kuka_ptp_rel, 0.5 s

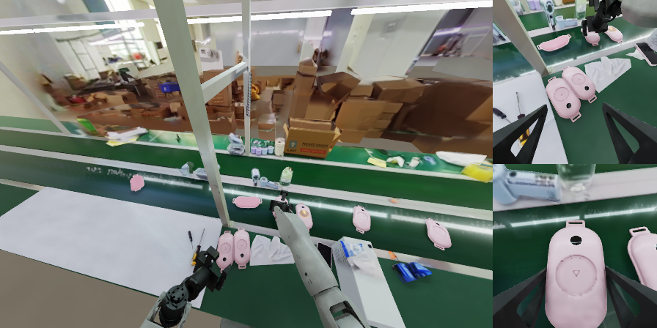R joints -8 -1 13 78 -36 -39 -43, 638 -158 27, 57 -19 -80, -33 -94 -1, 88. L joints -42 25 -1 -130 4 32 21, 322 178 158, 64 -45 -63, -57 -82 0, 89. Torso joints -205. Base. Camera 159 59 837, 75 0 -67, -2 -100 -2

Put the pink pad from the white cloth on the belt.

R: PTP_REL {A1 -0.27, A2 -0.21, A3 0.18, A4 -1.43, A5 0.30, A6 1.20, A7 0.69}
R: GRIP(69.9)
